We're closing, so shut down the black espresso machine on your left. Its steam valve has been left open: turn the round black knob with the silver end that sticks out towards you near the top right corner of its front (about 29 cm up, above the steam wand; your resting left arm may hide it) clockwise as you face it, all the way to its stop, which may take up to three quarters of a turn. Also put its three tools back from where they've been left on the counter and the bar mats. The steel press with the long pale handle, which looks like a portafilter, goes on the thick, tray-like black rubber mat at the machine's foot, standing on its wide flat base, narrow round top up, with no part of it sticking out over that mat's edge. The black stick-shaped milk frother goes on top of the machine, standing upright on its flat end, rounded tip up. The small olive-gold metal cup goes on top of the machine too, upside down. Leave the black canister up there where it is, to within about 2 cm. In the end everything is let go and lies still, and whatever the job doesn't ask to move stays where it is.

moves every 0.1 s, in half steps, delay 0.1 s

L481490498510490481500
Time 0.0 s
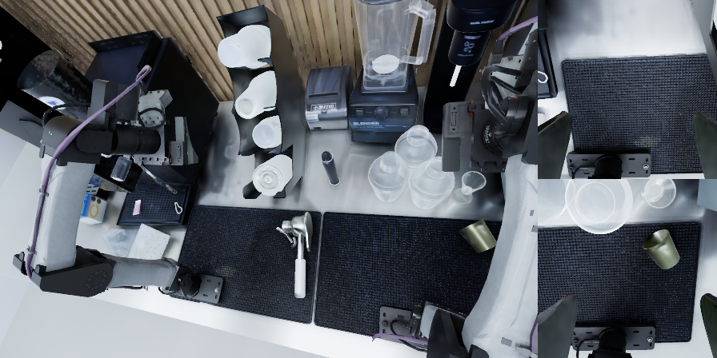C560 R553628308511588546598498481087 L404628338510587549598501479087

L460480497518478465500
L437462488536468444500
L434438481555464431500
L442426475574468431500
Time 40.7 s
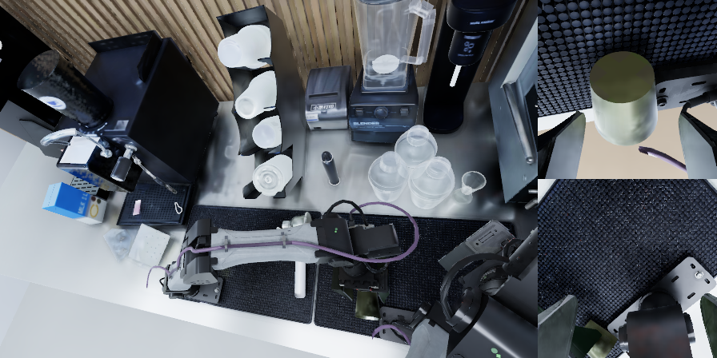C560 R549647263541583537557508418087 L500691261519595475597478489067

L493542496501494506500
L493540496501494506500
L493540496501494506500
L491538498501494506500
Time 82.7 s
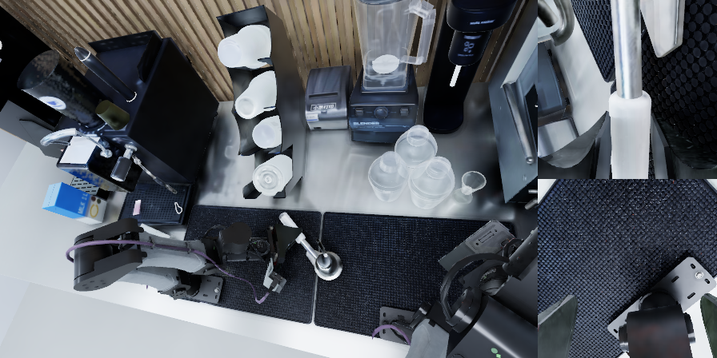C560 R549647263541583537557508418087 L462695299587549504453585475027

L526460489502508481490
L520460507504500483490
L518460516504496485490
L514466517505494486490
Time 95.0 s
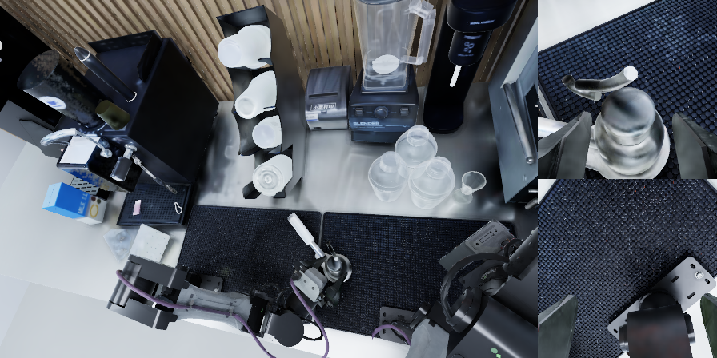C560 R549647263541583537557508418087 L484685279567517573574500432042

L503496505500502500475
L503496503498502500483
L503496503498502500483
L503496503498502500483
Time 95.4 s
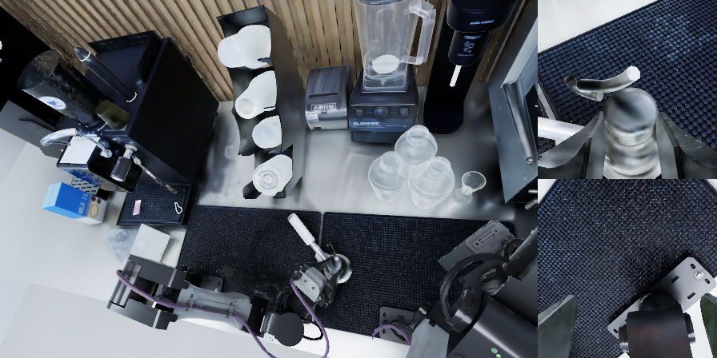C560 R549647263541583537557508418087 L484685279567517573574501432035

L502496501
L502496501
hold
hold
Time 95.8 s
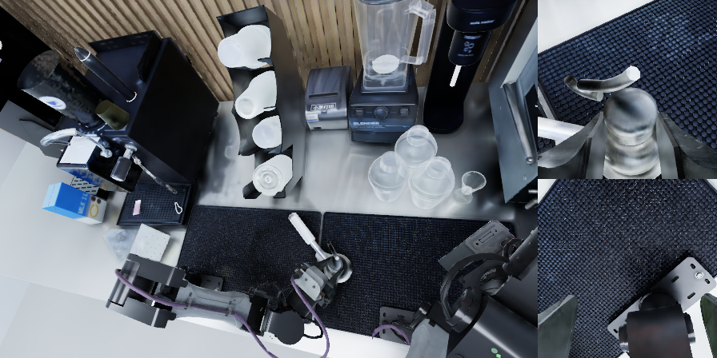C560 R549647263541583537557508418087 L484685280567518572573501432035

hold
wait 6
L493464498
L484430494
L454428487502500500490
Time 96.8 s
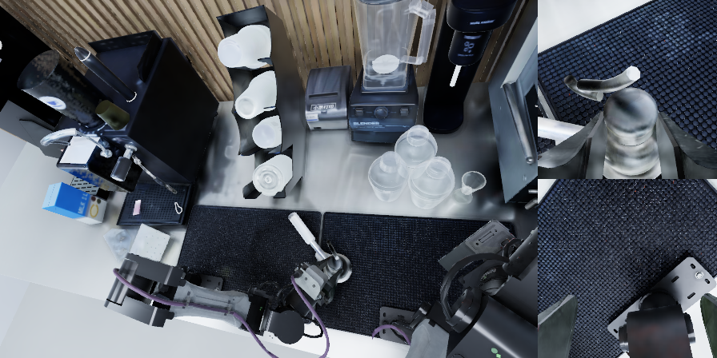C560 R549647263541583537557508418087 L483683280567520572573503431035

L431434478
L408466477504500499490
L395490474505500503490
L386498487507498502490
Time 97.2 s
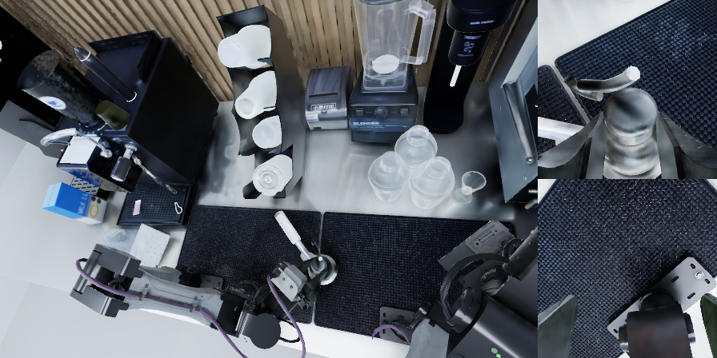C560 R549647263541583537557508418087 L472676277570521568570502428035

L382492496508494498490
L373490529511484495490
L366492559515476494490
L370494600517460496490
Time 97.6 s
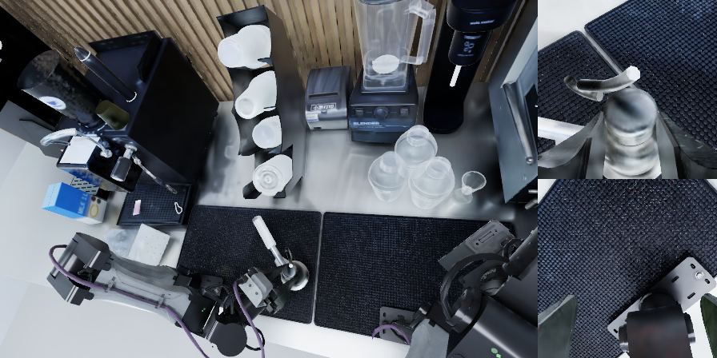C560 R549647263541583537557508418087 L453677278571521568569502428035

L378492622520450497490
L388486630520440499490
L387484637521434501490
L383482629519430504490
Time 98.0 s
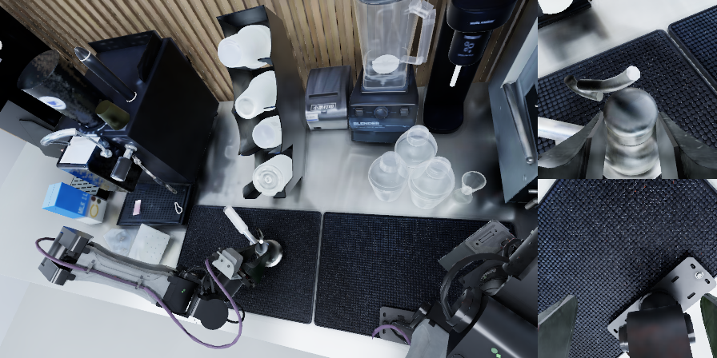C560 R549647263541583537557508418087 L436676296553518583584502446035

L378482622518428506490
L362478616519422510490
L346478610517418512490
L330474595514414517490
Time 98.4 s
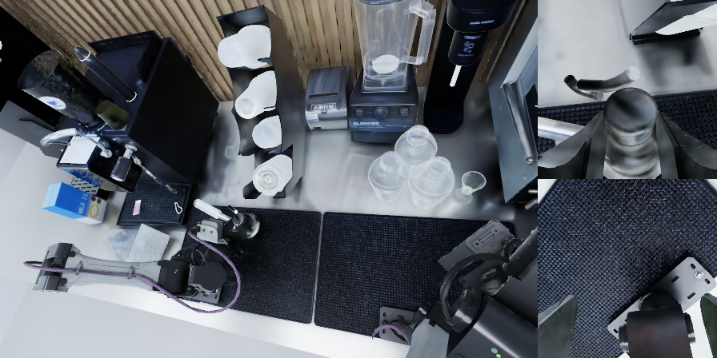C560 R549647263541583537557508418087 L414674319512515598599500488035

L322472579513412519490
L322470554510414522490
L325470534505416521490
L343474514503426520490
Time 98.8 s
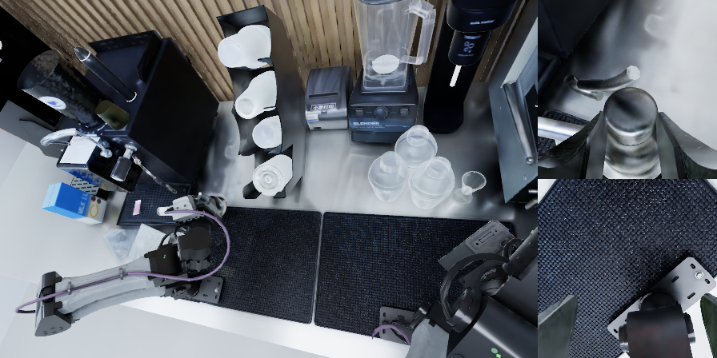C560 R549647263541583537557508418087 L390671329471512595596502529035

L360474499499434521490
L373474488498440517490
L377476478496442515490
L372474465495438514490
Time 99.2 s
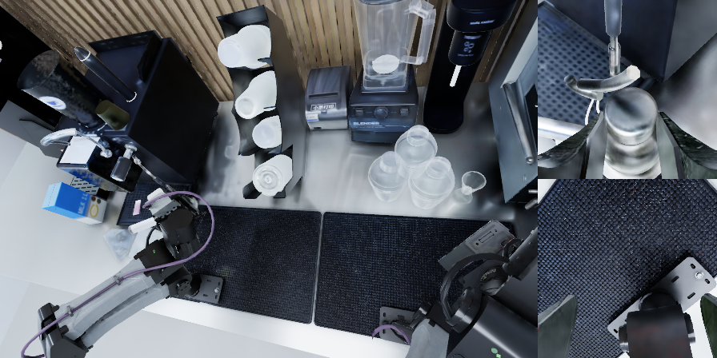C560 R549647263541583537557508418087 L368669329440511579580504560035

L370472458493438512490
L365470442490436509490
L364468432489436505490
L371462435490450500490
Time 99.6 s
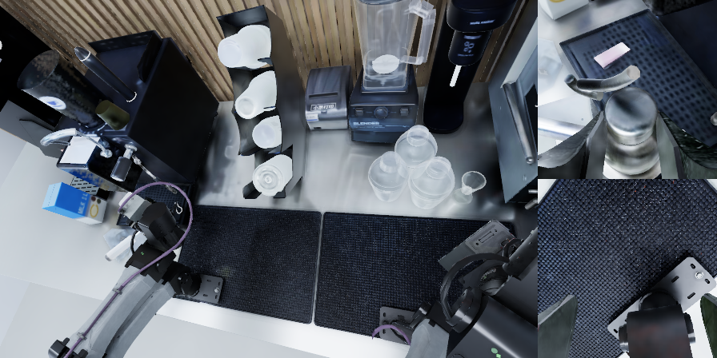C560 R549647263541583537557508418087 L341666317411512544545506589035

L380452447491464496490
L409440489496498493490
L434432535502530491490
L459430570507558494490
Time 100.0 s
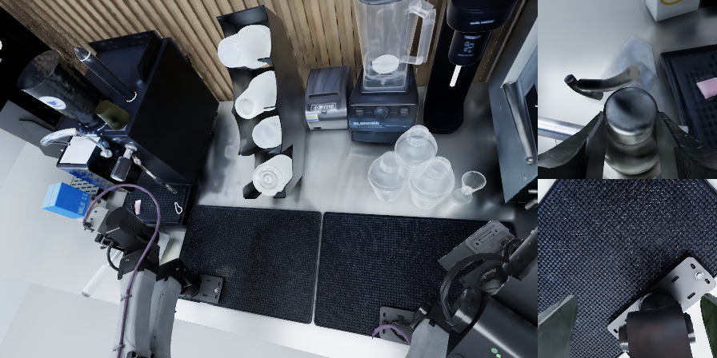C560 R549647263541583537557508418087 L324663306405518525527507596035

L474428587512572499490
L493420588516582508490
L506406591520588516490
L524404589518596522490
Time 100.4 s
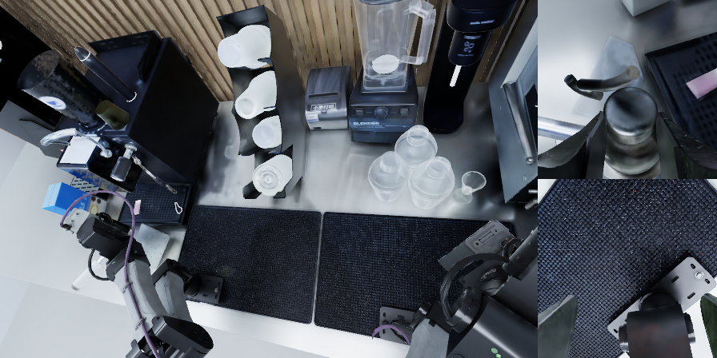C560 R549647263541583537557508418087 L319665310419529550553501585035

L533406585512602526490
L550430576502612526490
L562456569494620524490
L573476563497620523490
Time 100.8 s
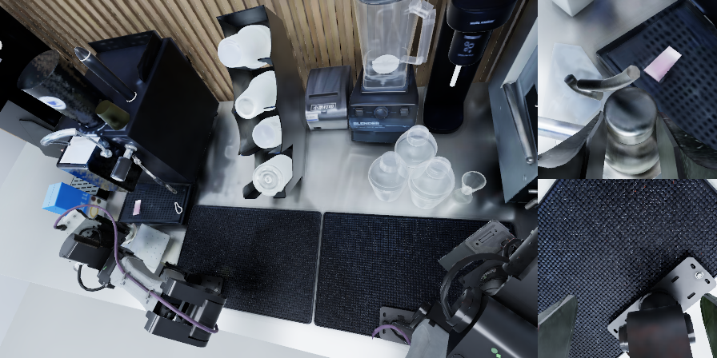C560 R549647263541583537557508418087 L323666314442533574578499562035

L579492555502618518490
L577482547517606519490
L570464541529594520490
L552442537543576523490
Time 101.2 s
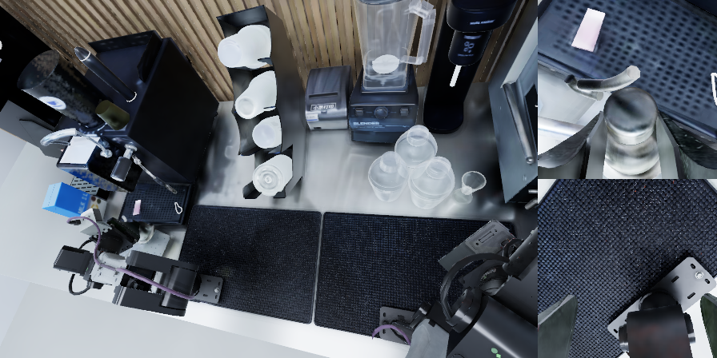C560 R549647263541583537557508418087 L334674317484538591598492520035

L543432533548564521490
L530434530544548520490
L521438528537534518490
L516442525532526515490
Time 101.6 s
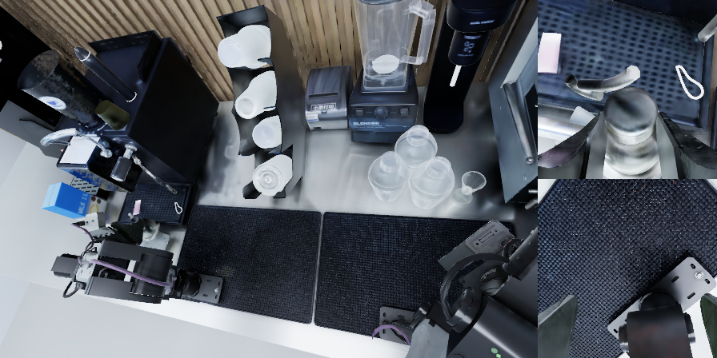C560 R549647263541583537557508418087 L337673318497531595600494505035

L512446524530522511490
L512448522527520508490
L509448520526518506490
L509452520524516505490
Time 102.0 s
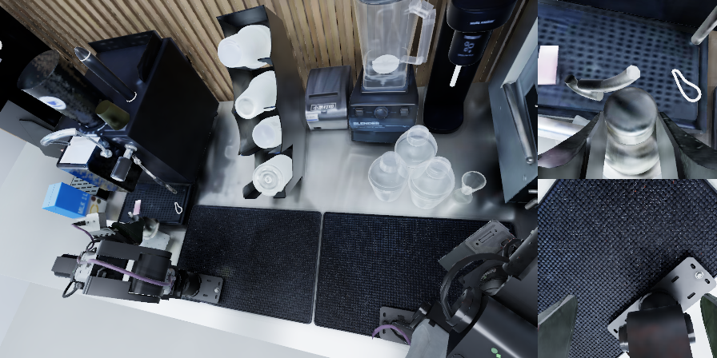C560 R549647263541583537557508418087 L337671319499528596600498501035

L513462518521514503490
L515472513518510500490
L511478510514508499490
L508484508510506500490
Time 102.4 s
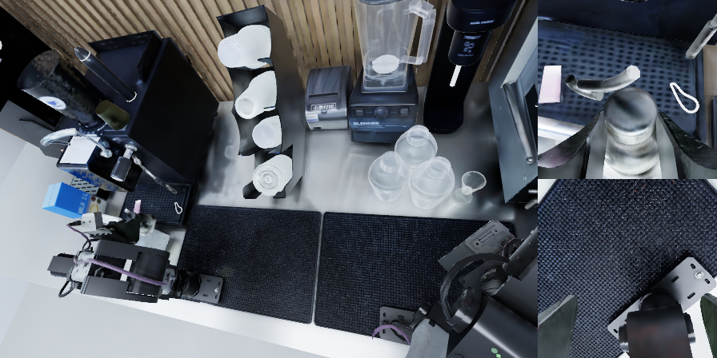C560 R549647263541583537557508418087 L338667320503522598600499498035

L505490505506504501490
L501494504
hold
hold
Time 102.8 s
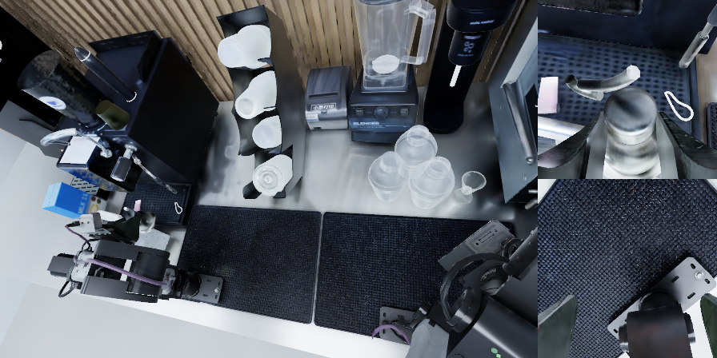C560 R549647263541583537557508418087 L338666321504519598600500496035

hold
hold
L504502499
L504502499
